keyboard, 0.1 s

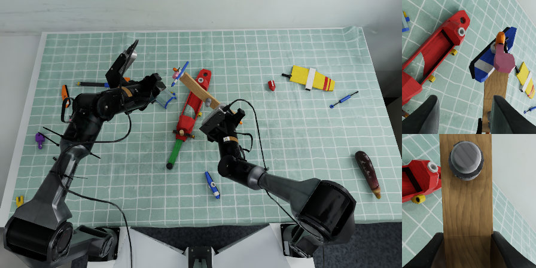R 67 766 373, -8 35 93, 63 -71 32, 30. L -119 650 376, 45 69 56, 66 -68 31, 35. Camera 928, 0 93 36, 100 0 0

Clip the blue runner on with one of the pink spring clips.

R> d13 r11 w12 k1 q3 x13 L> d9 r13 s14 e1
